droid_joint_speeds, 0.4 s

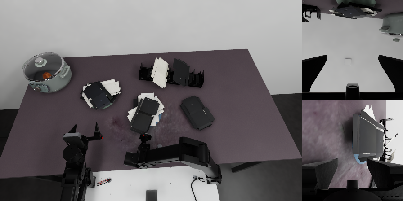R joints 77 117 68 -29 61 175, 216 29 51, 86 -5 -51, 50 -18 85, 59. L joints -2 4 9 -10 -1 -5, 243 319 183, 99 0 -14, -1 100 -9, 106. Camera -97 -3 986, 51 -1 -86, -3 -100 -1

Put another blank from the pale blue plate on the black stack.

[0.04, 0.12, 0.13, -0.09, 0.07, 0.02, 0.44, 0.00, 0.00, 0.00, 0.00, 0.00, 0.00, 0.00]
